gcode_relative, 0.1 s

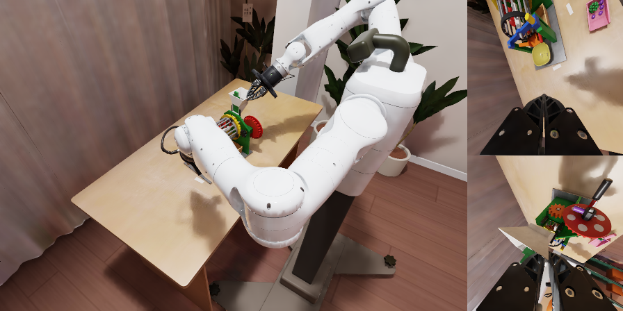R 447 -82 261, 45 64 -62, -87 16 -47, 3. L 451 295 207, 49 -26 -83, -75 35 -55, 0. Camera -54 745 856, 41 -59 -69, -82 -57 0

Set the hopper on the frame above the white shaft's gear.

T1 G91 G1 X-0.6 Y-0.3 Z-0.7 A0.0 B0.0 C0.0 S0.0
